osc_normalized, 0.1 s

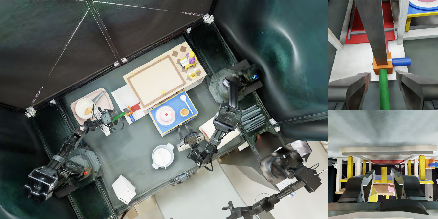R -84 -127 67, 92 -5 -39, 5 100 0, 31. L 144 153 118, 4 -76 -65, -100 2 -8, 35. Camera -109 9 1459, 12 -7 -99, -48 -88 0

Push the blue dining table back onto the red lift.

[0.018, 0.002, 0.000, 0.000, 0.000, 0.000, 0.05, 0.011, 0.005, -0.006, 0.004, 0.003, 0.009, -0.16]
